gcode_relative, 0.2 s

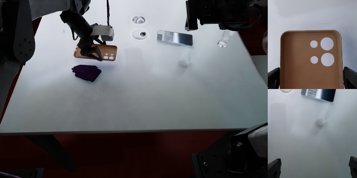R 299 -240 262, 47 -1 -88, -1 -100 1, 88. L 462 47 27, -8 -50 -86, -98 19 -2, 79. Camera -88 3 566, 55 -10 -83, -10 -99 5

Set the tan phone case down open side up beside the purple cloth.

T1 G91 G1 X0.3 Y-0.2 Z1.1 A0.4 B-0.3 C-0.3 S89.6
T2 G91 G1 X0.0 Y0.0 Z0.6 A0.0 B0.0 C0.0 S74.3
